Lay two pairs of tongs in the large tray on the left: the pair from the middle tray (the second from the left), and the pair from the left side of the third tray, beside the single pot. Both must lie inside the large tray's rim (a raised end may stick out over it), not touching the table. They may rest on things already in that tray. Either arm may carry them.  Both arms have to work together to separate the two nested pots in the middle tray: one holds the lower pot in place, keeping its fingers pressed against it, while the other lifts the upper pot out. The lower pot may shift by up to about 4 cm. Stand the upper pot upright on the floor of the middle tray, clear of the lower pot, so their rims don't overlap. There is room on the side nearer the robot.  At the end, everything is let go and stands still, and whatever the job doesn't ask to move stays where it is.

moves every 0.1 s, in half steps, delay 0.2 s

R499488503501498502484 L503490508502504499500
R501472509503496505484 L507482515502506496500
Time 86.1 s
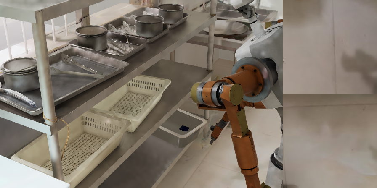C528 R612843752473594518554499584084e703746700 L514849551475596514554501584084e592739497 E500529

R501452513504492509494 L507466526505510492500
R505440518505490511500 L511454536505514490500e465496468
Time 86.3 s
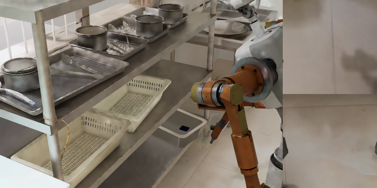C528 R612841753472594518553500585072e704746700 L514847553476596516556500583084e592739496 E500529

R505412526508484516500 L511430555507522486500e448498464
R507390529510480520500 L514414567508528483500
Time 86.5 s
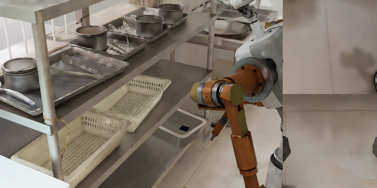C528 R612836754467593519550500586069e708745701 L514843557480596519559496580084e589739494 E500529

R509376532510478522500 L516402577510532482500
R510370534509478525500 L518396584510534479500
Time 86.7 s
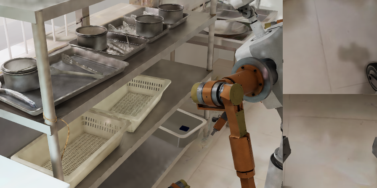C528 R612826756460590519544501590069e715742705 L517835563488597523566490575084e583739490 E500529

R511368536509478525500 L513394584509534477500
R510368534507476526500 L510394586508534479500
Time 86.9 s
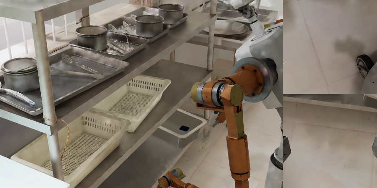C528 R613813760451585518537501593069e724737710 L519824571499596527574482565084e576740490 E500529

R508368535505478526500 L511394588506532480500
R509368537503480524500 L510394591504532481500
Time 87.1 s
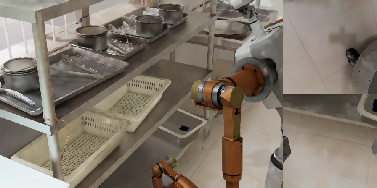C528 R614799763441579516528502596069e734730718 L522813580511595530579473554084e565743492 E500529

R509368540503480519500 L508396594505530482500
R507370541502482518500 L506398596506526484500
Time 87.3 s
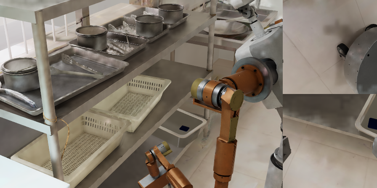C528 R614785767433573512521502598069e742722728 L524801589523593529583466543084e555745499 E500529

R504370543500484514500 L505400601507522488500
R503372546498486511500 L503402605509520492500
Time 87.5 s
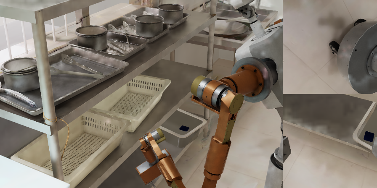C528 R615771772427568508514503599069e748712738 L525790598532590528585460533084e545747510 E500529

R500374552496490505500 L502408610511512495500
R498376556494494499500 L497412614513506499500
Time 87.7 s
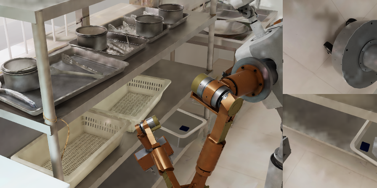C528 R616757777423564504508503600069e751703746 L525780608538588527586456525084e537748522 E500529

R491380563494502490500 L494420620518496510500
R487386568494506483500 L488426626524486518500
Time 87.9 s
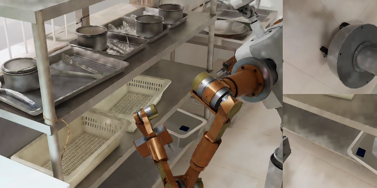C528 R616744783422563501506505600069e752695754 L526770620540587529586453519084e531747534 E500529

R476386556495506477500 L488426622523486525500
R469386544495508474500 L485422617521486532500
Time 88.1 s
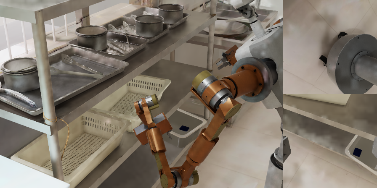C528 R615732790425566501508508599069e750686764 L525762633536586536588456518084e529746544 E500529

R456386517499506472500 L485410610515494538500
R446388494499506472500 L485402602509500544500
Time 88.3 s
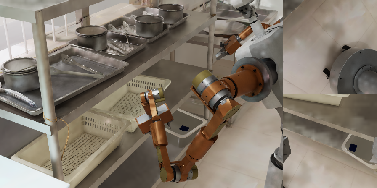C528 R613720796431573502513510599069e745676775 L524754645525586544591464519084e528745553 E500529

R436390468501506473500 L484394594504504550500
R430394447504506473500 L485390584500508552500
